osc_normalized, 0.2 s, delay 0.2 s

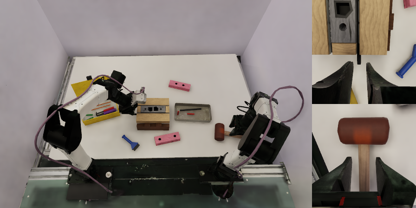R 198 -391 67, -9 2 -100, 97 -21 -9, 45. L 292 108 108, -1 -63 -77, -100 2 0, 23. Camera -177 -4 944, 52 0 -85, -1 -100 0

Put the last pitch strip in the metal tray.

[0.000, 0.000, 0.000, 0.000, 0.000, 0.000, 0.01, -0.012, 0.003, -0.078, 0.006, 0.013, -0.013, 0.47]
